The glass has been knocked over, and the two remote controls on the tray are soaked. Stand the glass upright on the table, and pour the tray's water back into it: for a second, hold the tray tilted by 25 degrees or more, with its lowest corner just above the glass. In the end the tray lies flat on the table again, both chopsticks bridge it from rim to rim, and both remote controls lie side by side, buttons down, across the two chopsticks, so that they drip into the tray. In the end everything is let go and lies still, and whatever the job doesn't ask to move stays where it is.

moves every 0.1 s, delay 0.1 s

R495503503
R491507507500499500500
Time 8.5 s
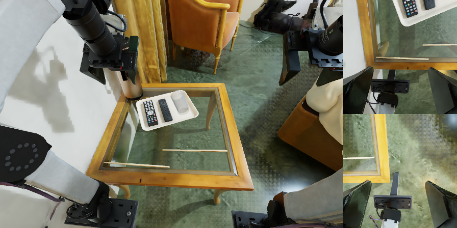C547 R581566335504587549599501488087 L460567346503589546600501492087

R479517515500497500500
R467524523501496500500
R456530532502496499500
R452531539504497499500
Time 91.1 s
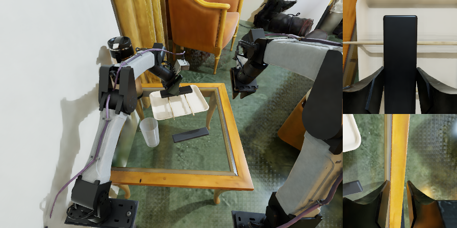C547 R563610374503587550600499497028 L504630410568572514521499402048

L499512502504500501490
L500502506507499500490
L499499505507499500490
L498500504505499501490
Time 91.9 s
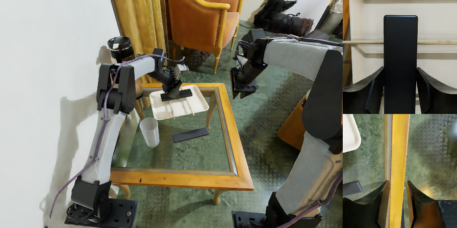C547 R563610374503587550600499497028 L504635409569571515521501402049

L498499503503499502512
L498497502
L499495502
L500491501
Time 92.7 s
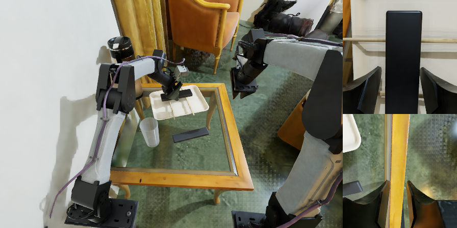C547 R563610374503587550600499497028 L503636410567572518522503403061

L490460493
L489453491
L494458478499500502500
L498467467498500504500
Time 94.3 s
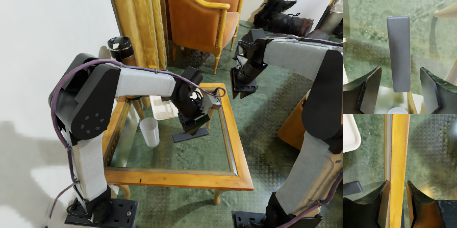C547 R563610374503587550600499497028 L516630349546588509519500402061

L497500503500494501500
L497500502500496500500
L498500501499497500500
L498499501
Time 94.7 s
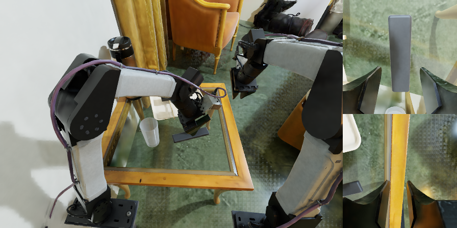C547 R563610374503587550600499497028 L516631350545589511522501402061

L498499501
L499499501
hold
L499503501
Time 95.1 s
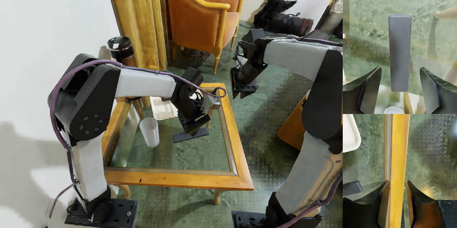C547 R563610374503587550600499497028 L516631349545589511524500403061

L499507501
L500517501
L500527501
L500533500
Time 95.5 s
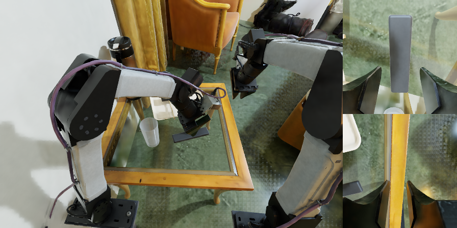C547 R563610374503587550600499497028 L516632349545588512524500403061

L501536501
L501533502
L500529501
L500523500
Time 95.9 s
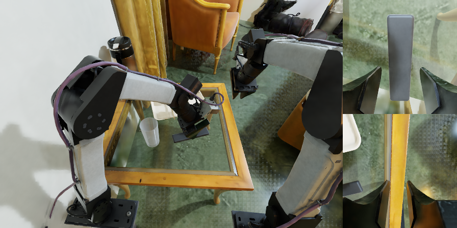C547 R563610374503587550600499497028 L516637350546588513524501403061

L499519500
L498519499498500502500
L497519498497501503500
L497520497497501503500
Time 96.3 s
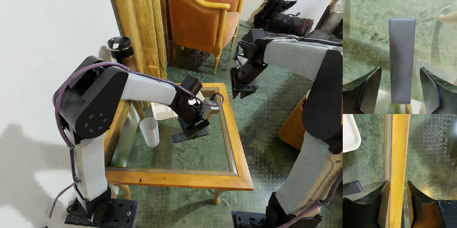C547 R563610374503587550600499497028 L517638350547587513524502403061

L497517497497500503500
L498510498499500502460
L500503500500501500460
L501500501501501500476
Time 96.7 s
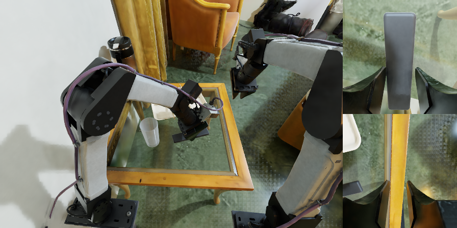C547 R563610374503587550600499497028 L516642349545589511524500403043

L500500500500501500483
L500500500500501500483
L500500500500501500483
L500495500
L500491500
L500478500
L500464501
L498449509
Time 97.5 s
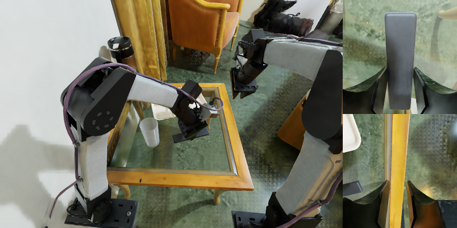C547 R563610374503587550600499497028 L515642349544589510524500403039

L498436519
L492436538503501497490
L486443549502501498490
L481462558
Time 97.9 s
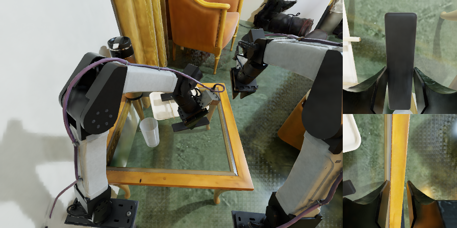C547 R563610374503587550600499497028 L515628358544589513525502403040

L479484560496504501490
L478504555493505502490
L479509552493506502490
L485508538494506500490
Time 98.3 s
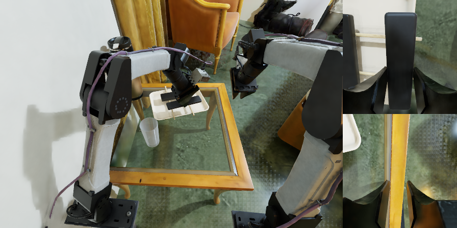C547 R563610374503587550600499497028 L509624384544588516526505404040

L490506528496506499490
L495507508495505498490
L500507498495504498490
L502503494496503498490
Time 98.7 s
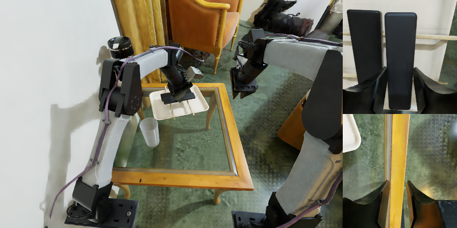C547 R563610374503587550600499497028 L505629395543589514524504403040

L503499495497503497490
L503497495498502497490
L503497495497502497490
L503497495497501497490
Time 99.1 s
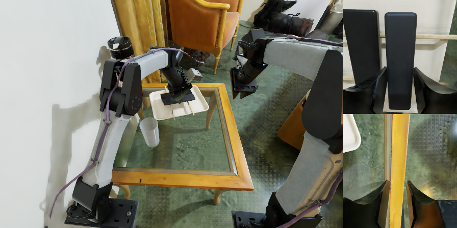C547 R563610374503587550600499497028 L505631395543589513523503403040

L502497495497501497490
L502497495497501498490
L502497496498501498490
L500497497
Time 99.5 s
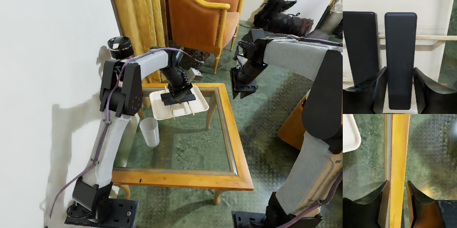C547 R563610374503587550600499497028 L506630394544589511522502402040

L500497499
L499497500
L499497501
L500497502
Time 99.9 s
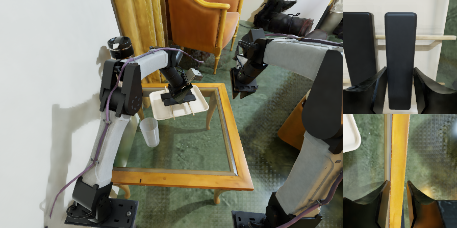C547 R563610374503587550600499497028 L506630394545589510521500402040

L500497502
L501498502
hold
hold
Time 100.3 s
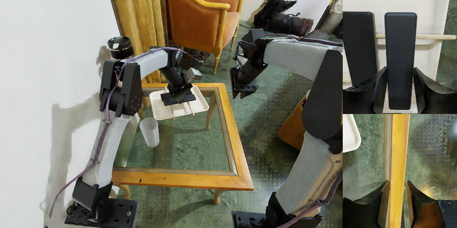C547 R563610374503587550600499497028 L506630394545588510521500402040

L500501500
L500503500
L500508499500499501490
L500513499
L499516499
L499519498499499501490
L500515499
L500512500
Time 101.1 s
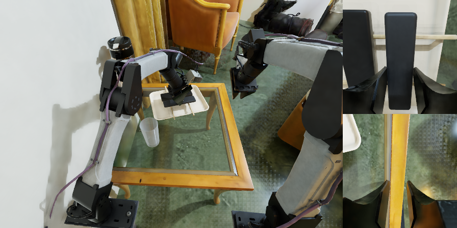C547 R563610374503587550600499497028 L506632393545589509521499402040

L500511500
L500511499
L500510499499499501514
L500510499499499501512
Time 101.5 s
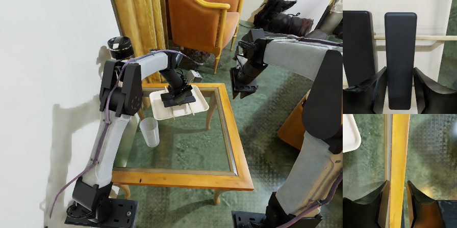C547 R563610374503587550600499497028 L506633394545589510521500402040

L500510499499499501510
L499509498
L499507498
L500505499
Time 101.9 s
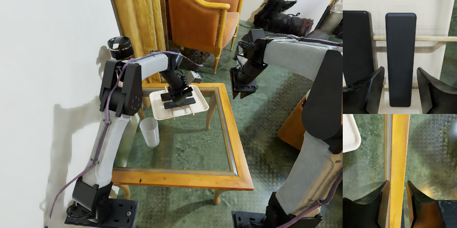C547 R563610374503587550600499497028 L506634394545589510521500402051

L499499499
L498494499
L494483498
L491473497
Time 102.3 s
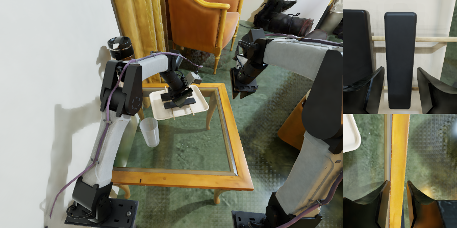C547 R563610374503587550600499497028 L506635394545589509522499402051

L486460496
L481446496
L472433493
L465424487504501499500
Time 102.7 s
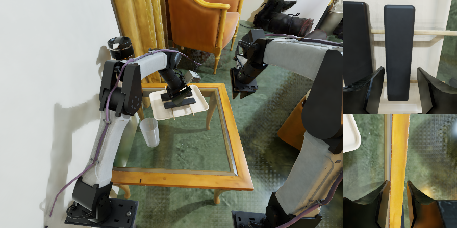C547 R563610374503587550600499497028 L503632393544590507523496403051

L457415479504502499500
L452412474505502498500
L456425471503503498500
L463441470501504499500
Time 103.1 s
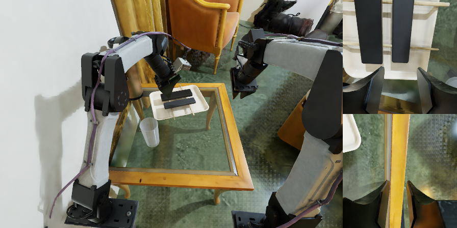C547 R563610374503587550600499497028 L490614391543589511526500403051

L477462474499504499500
L488475477498505499500
L495479482499504498500
L497478485501503498500
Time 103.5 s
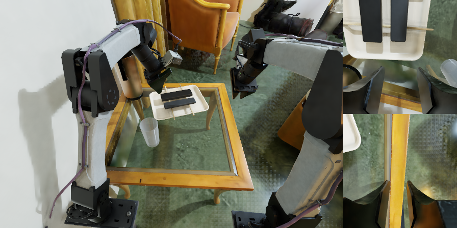C547 R563610374503587550600499497028 L483607387543590510525499403051

L497478487501503498500
L497477488502503498500
L498476489502502498500
L498477491503502498500
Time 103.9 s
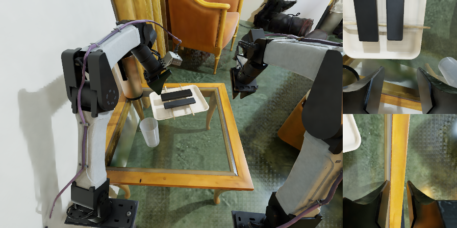C547 R563610374503587550600499497028 L483606385543590509523498403051

L499483494502501498500
L499492498
hold
L500503502
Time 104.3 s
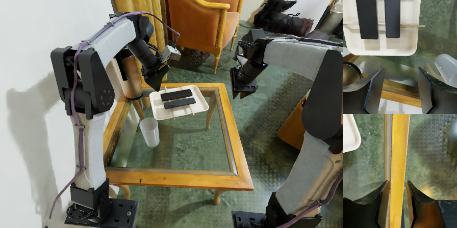C547 R563610374503587550600499497028 L482600383545589510522500402051

L501503503
L501503503
L501503503
L501503503
L501503503
L501503503
L501504502
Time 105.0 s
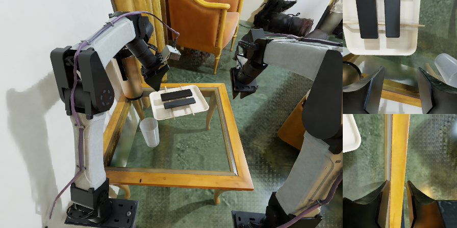C547 R563610374503587550600499497028 L482600383545589510522500402051

L501505502
L501505501
L501504501
hold
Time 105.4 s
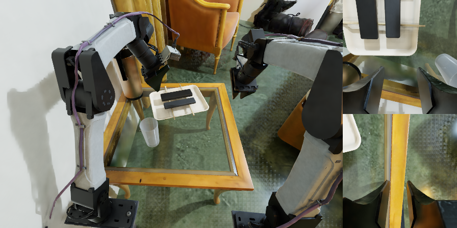C547 R563610374503587550600499497028 L482601383545589510522500403051

hold
hold
hold
hold
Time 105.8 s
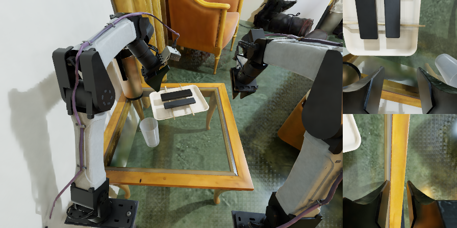C547 R563610374503587550600499497028 L482601383545589510522499403051

hold
hold
hold
hold
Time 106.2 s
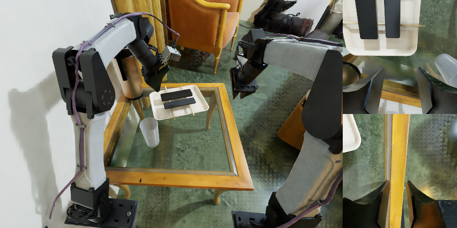C547 R563610374503587550600499497028 L482601383545589510522499403051

hold
hold
hold
hold
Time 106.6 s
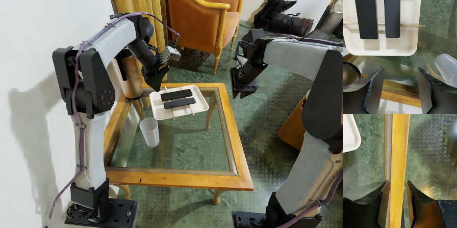C547 R563610374503587550600499497028 L482601383545589510522499403051

done
